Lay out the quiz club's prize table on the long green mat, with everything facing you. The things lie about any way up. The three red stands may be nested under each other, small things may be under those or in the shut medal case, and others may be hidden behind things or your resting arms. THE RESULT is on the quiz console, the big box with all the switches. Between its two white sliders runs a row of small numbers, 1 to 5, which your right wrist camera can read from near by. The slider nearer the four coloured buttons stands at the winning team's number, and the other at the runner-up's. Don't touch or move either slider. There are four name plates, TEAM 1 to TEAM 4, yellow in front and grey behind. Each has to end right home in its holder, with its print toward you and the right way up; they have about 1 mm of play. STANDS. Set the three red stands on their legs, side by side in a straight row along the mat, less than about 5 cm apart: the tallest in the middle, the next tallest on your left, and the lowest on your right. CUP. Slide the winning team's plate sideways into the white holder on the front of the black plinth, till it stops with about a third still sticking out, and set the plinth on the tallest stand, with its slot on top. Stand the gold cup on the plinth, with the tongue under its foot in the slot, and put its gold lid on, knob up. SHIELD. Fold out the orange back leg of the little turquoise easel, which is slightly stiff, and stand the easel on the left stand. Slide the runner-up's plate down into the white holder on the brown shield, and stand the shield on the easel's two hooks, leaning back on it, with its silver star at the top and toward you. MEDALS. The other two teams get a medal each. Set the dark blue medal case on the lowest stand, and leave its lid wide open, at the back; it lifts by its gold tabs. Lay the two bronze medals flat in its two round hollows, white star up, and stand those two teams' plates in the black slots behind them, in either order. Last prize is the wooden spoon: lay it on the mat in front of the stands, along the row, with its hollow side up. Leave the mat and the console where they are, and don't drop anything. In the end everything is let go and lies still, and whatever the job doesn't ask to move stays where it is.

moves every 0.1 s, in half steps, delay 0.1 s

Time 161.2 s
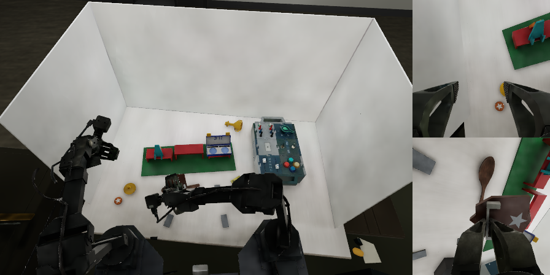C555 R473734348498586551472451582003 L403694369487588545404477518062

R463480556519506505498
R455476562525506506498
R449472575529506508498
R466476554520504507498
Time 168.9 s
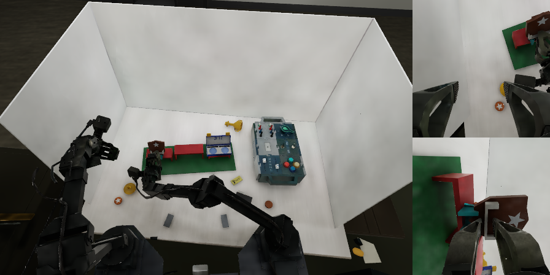C555 R442741397495529596499404529015 L403694369487588545404477518062

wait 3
R501498492
R503494485
R505488464
R499476440
R508460426497500500500
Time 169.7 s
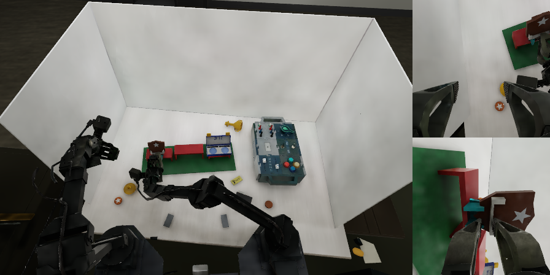C555 R445743395497530595498405530016 L403694369487588545404477518062

R522458420495504496500
R520462447496504498500
R539474482492510496500
R563484507484516492500
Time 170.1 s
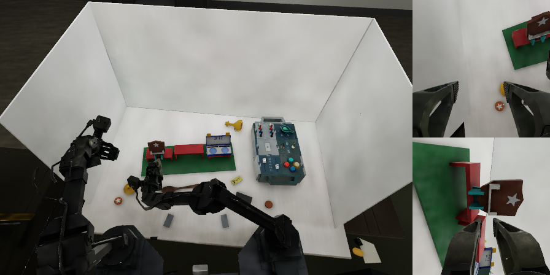C555 R447739384499533594497406533016 L403694369487588545404477518062

R577486519481520489500
R585486523481520489540
R589490520480520487540
R582492515480518490536
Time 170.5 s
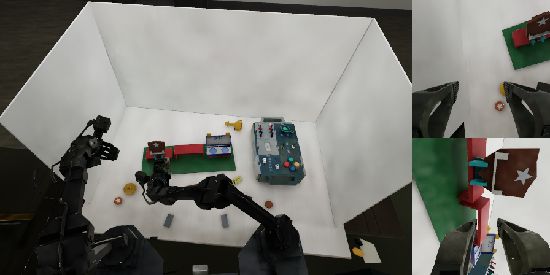C555 R460739386512543590495410544039 L403694369487588545404477518062

R582492508478518491518
R586492507477520490507
R581494504478518491500
R582494498477518493500
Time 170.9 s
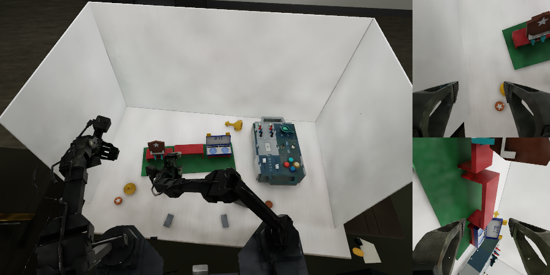C555 R474739387525553581495417556065 L403694369487588545404477518062

R585496493474518492500
R580496492475516494500
R579496488475514494500
R583498484474516495500
